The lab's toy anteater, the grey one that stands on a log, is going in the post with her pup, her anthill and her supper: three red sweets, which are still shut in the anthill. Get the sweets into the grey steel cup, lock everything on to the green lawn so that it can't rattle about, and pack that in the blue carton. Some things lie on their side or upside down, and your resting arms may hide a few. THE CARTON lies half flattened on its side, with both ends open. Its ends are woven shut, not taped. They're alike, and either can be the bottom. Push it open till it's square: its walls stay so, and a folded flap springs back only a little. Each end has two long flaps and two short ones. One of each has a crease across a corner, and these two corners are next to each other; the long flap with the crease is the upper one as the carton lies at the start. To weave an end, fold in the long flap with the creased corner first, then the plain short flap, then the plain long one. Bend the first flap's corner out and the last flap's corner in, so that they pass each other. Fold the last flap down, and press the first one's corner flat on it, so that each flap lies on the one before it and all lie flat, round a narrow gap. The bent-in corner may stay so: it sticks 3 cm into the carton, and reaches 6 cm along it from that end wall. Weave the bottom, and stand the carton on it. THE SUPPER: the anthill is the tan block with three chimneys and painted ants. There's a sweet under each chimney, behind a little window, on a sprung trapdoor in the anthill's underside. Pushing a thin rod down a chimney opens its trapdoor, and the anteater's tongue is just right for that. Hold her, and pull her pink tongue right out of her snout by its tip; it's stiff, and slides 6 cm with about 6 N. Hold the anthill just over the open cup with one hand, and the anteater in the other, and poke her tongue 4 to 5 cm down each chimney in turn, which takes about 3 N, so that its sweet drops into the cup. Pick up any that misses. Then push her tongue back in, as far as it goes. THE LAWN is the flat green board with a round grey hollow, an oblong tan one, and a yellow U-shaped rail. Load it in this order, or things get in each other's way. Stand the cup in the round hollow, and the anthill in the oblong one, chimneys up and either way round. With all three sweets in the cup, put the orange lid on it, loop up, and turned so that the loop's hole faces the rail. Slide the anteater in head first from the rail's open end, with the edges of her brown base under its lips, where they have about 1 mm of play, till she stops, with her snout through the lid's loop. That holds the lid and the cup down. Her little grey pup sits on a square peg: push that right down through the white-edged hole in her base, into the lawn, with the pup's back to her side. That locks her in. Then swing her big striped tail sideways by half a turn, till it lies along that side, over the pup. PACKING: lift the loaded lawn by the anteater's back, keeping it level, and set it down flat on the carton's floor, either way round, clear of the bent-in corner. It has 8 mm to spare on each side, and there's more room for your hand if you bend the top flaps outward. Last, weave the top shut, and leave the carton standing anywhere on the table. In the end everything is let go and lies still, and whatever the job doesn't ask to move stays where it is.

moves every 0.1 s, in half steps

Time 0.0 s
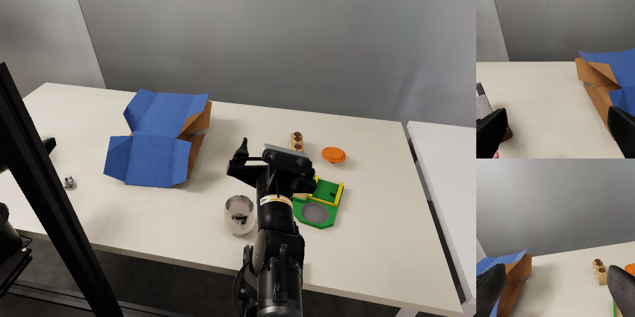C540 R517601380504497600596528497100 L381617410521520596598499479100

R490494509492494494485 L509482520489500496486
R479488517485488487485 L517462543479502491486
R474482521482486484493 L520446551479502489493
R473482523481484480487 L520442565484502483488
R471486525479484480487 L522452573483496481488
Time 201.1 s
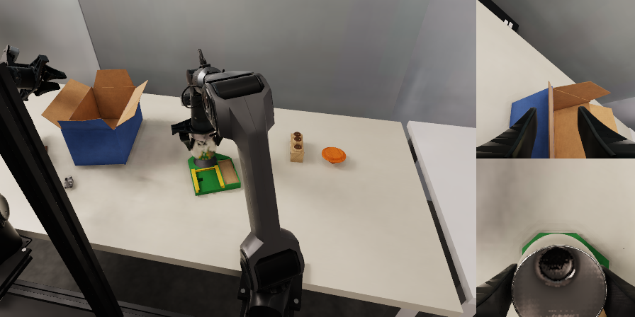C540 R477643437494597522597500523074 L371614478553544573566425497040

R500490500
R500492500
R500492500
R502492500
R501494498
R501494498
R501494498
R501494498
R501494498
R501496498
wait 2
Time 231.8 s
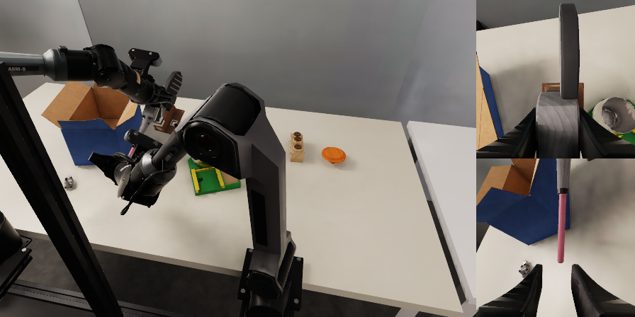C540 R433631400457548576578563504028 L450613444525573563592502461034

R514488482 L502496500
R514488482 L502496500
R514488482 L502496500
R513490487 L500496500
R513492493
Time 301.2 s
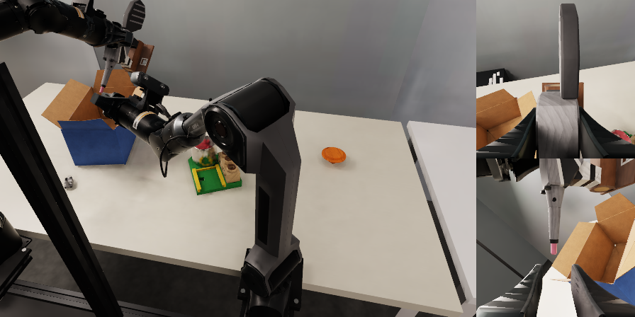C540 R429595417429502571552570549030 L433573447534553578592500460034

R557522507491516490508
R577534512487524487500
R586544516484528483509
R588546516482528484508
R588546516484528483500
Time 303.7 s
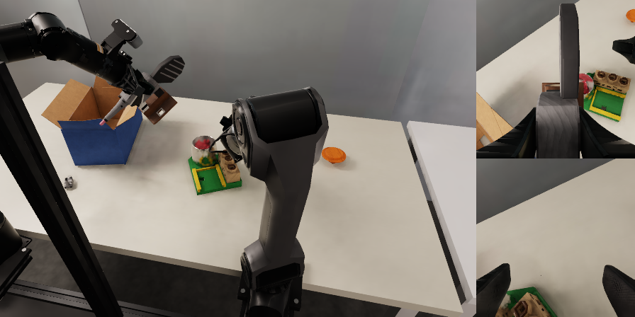C540 R515628427523554581582533454092 L449593425548570552561516423034

R586536514487526487500 L535552450491528514490
R586536514487526487500 L535550450491528514490
R586536514487528487500 L533550449491528514490
R585536513486526485500 L531552449492528516490
R587536512486526485500 L531554447492526516490
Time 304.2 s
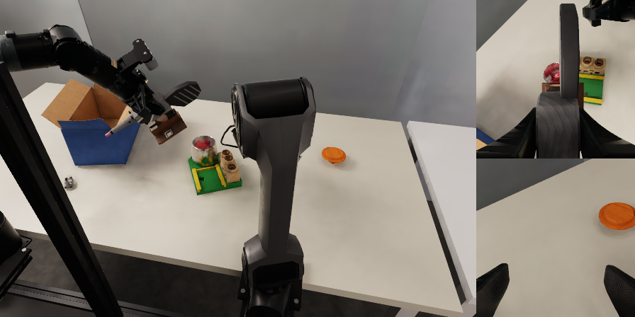C540 R531634429541557571576522439094 L456600418550576541545517413034

R589538512487526487500 L531554447492526516490
R587538512487528487500 L529552448490526517490
R587538512487528487500 L529552448490528517490
R587538510487528487500 L528548446492528516490
R587538510487526487500 L531544447491528514490
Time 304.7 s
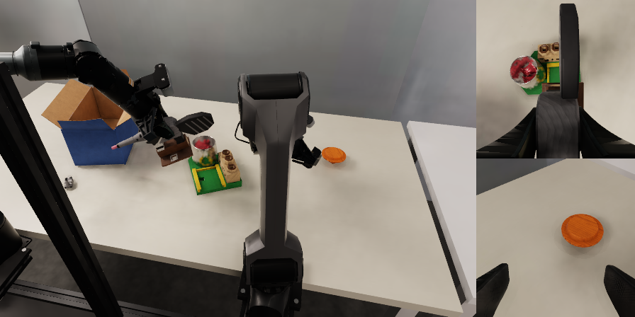C540 R550642431561558554563507423094 L462611408547584527524517404034

R584542515487522489500 L534544445491528514490
R581544522490518492500 L537548442490530517490
R564538520493512496500 L531542447491526514490
R540526513497506497500 L530544446492528516490
R518514508 L533548441490530517490
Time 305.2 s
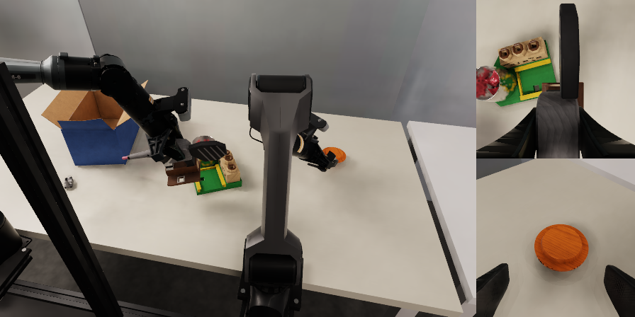C540 R562648433568558544555499417094 L470620398541590514503514401034

R508506506 L527538448491526514490
R506504507 L526542446491526514490
R505506505 L529546442490530517490
R505506505 L525538449491524514490
R505506505 L524542445492526516490
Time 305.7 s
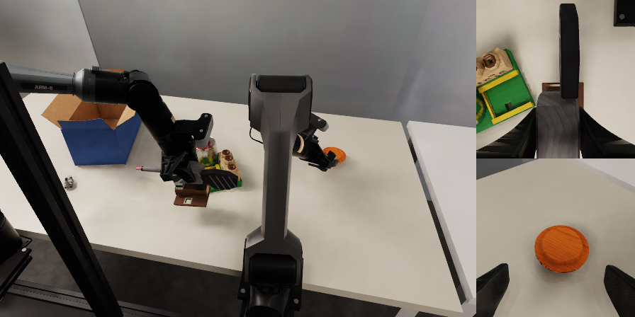C540 R562648434569557545556498417094 L476629389534594503483509402034

R505506505 L526544444492528516490
R505506505 L523538449491524514490
R505504503 L516538453491522514490
R502502501 L511534460493518512490
L510532463493516512490
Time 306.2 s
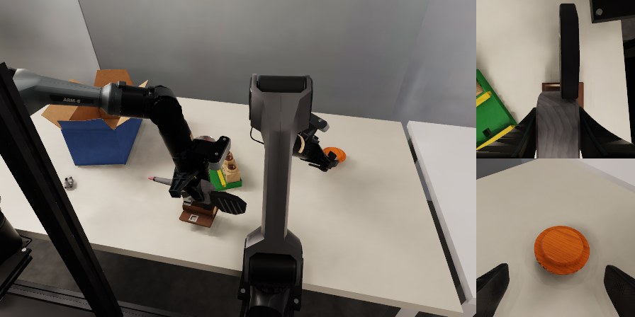C540 R563649434569557545555498417094 L482637382525597495468504405034

L507528468494514510490
L503522470494510508490
L501514477493506506490
L498512482495504505490
L494514485495502505490
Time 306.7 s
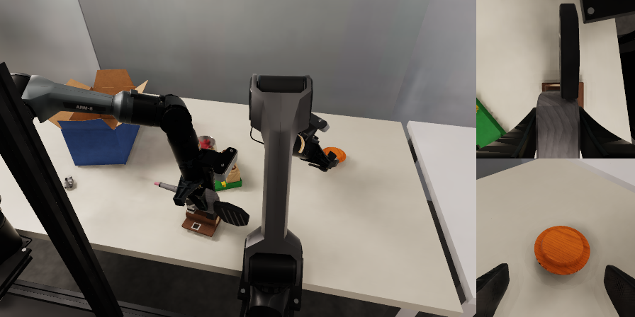C540 R563649434569557545555499417094 L483641380522597492463501407034

L492516485
L493518487
L493520487
L493518487
L495514487
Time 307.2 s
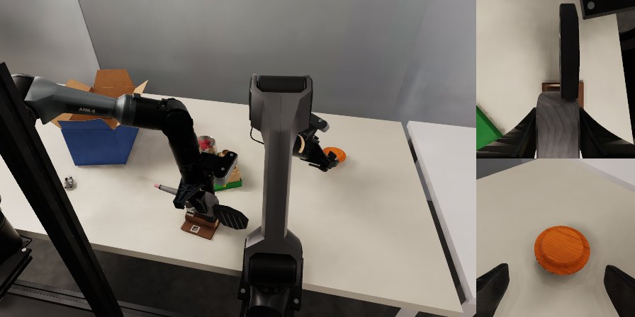C540 R563649434569557545555499417094 L483643380521597492462500407034

L495508487
L495508487
L495510489
L495508489
L495508487
L495510487
L495508489
L495508487
L495508487
L495508489
L495510489
R516506506 L499506494498500500531
R531512511 L500502500500500500531
R539518515 L500502500500500500525
R537520516 L498502499500500500506
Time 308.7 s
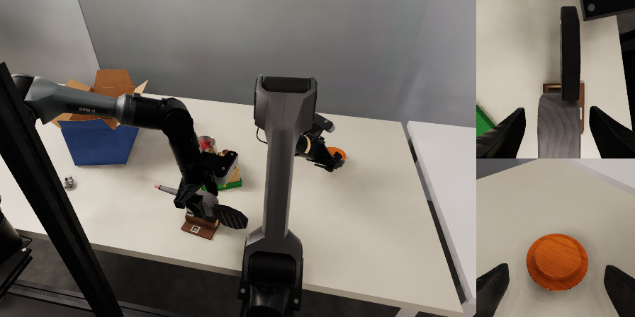C540 R568651436570557544555498416094 L484643380521597492462501407063

R528520516 L497504497
R522518515 L497506497
R516516515 L491484498500500498500
R511514512 L487468499
R508512508 L485458497499500496500
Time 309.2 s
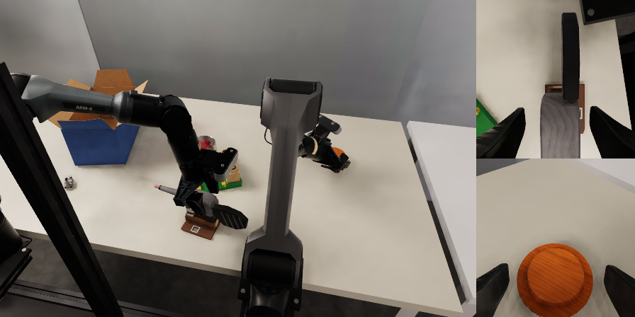C540 R573654438569557544555498416094 L484640380524597493462503408064

R503508505 L485470497
R499506504 L483474498500500498500
R497504503 L483478496
R497502503 L483478496
L481484496499500502500
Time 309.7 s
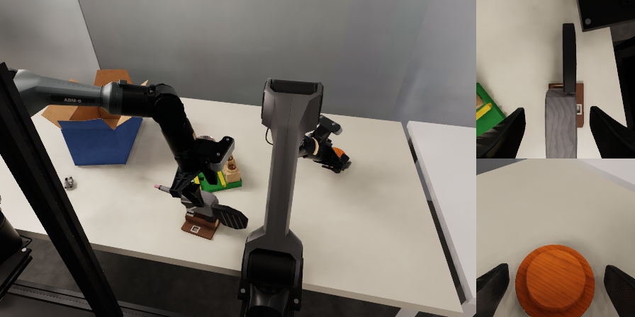C540 R574654439569557544555498416094 L483634380527596494462505408064

L481484496
R496502501 L483482498498500500500
R496502501 L483484498
L483488498
L485494495
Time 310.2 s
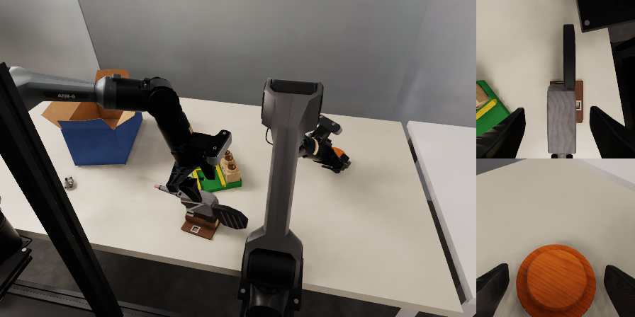C540 R574655439569557545555498417094 L482631381529596494462505408064

L486496493
L488498493
L488498495
L488498495
L488498495
L488500495
L488500495
L488500495
L488500495
L488500495
L490500494
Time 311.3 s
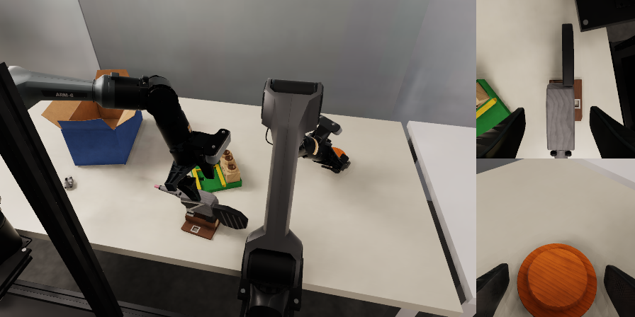C540 R573655439569557545555499417094 L482630381528596494462505408064

L493502496
L493504496
L495504497
L495504497
L497504497
L497504497
L497504497
L497504497
L497504497
L497504497
L497504497
L498504499
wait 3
R500500500500500500494
R500500500500500500494
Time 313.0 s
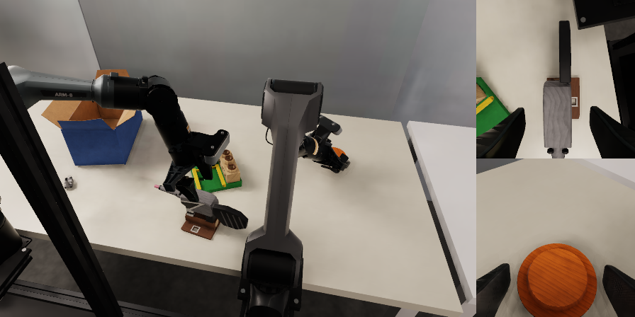C540 R573655439569557545555499417090 L481630380527596493462504408064

R500500500500502500489
R500500500500500500489
R500500500500500500489
R500500502500500500489
R500500502500500500489
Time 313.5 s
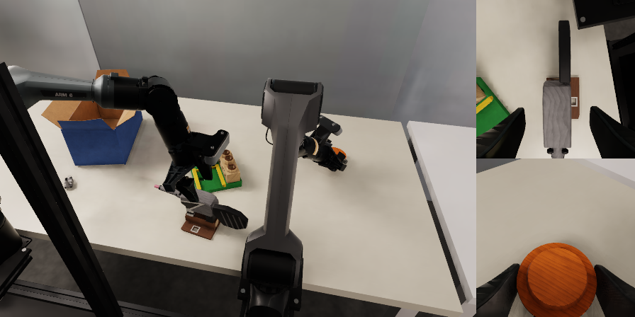C540 R573655439569558544555499416070 L481631380527596493462504408064

R500500502500500500489
R500498502500500500489
R500498502500500500494
R500500502500500500494
R500498502500498498494
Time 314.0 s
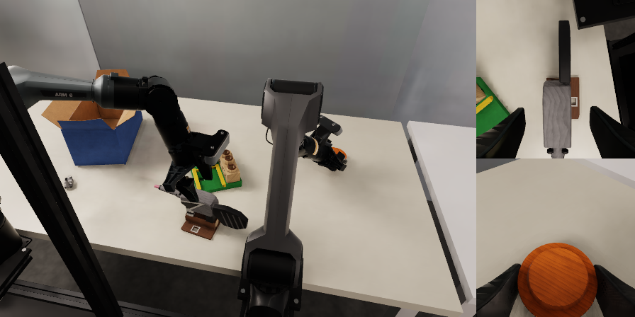C540 R574655439569558544554499416069 L481631380527596493462504408064

R500498502500498498504
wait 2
R488470503502498501500 L495490503495494495500
R478444503505498505500 L491482506490486492500
R474432504508500506500 L492476508487484489500
R457440510518500514500 L492470510484478485496
R441454520526498523500 L491466513482474484500
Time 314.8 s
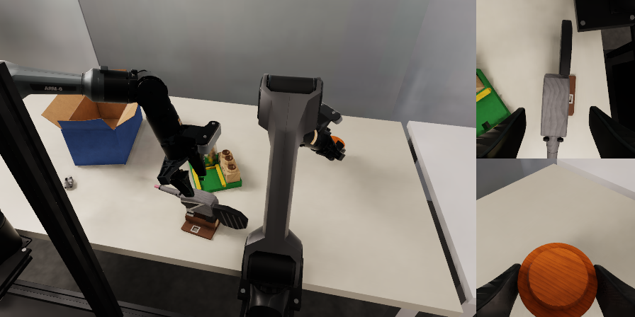C540 R569644440566557548554508417069 L478627381532594488471498404062

R430460525534498529500 L491462514477470483495
R424462524535498535500 L491460514477468481500
R423462521534498537500 L491460514477468481500
R423460521533496535500 L489460515477468481500
R421462515532496538500 L489460515477468483500
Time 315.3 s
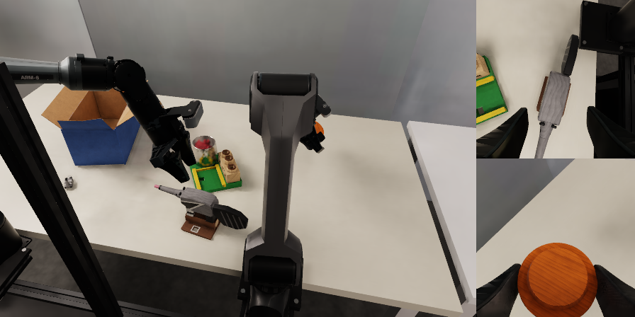C540 R554636446551558563550540423069 L474620384545587481490484402058

R419462513530496538500 L490460517477468483500
R416460510528496541500 L490460517477468483493
R416460508526494541500 L488460517477468481493
R414460502524494541500 L486462518477468483495
R414462500522494542500 L484462518479468482500
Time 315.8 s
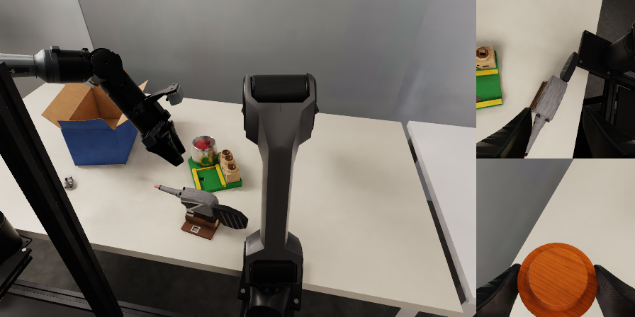C540 R537627448533556576535567435069 L470613387558578479509468406050

R440476498513496530500 L491472513487478487500
R441476494513496530500 L489472515485478487500
R434472491514494534500 L486470518482476486500
R447476492511496528500 L489476515487480489500
R442474489509494531500 L487472515485478489500
